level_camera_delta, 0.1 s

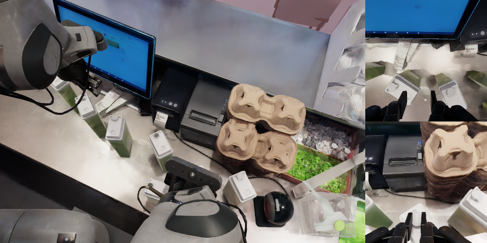R 39 686 180, 27 75 61, 91 0 -41, 17. L -265 615 412, 6 99 12, 89 0 -46, 40. Camera 906, 0 89 45, 100 0 0

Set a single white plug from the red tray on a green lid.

R501506499500500500483 L500500500500500500499
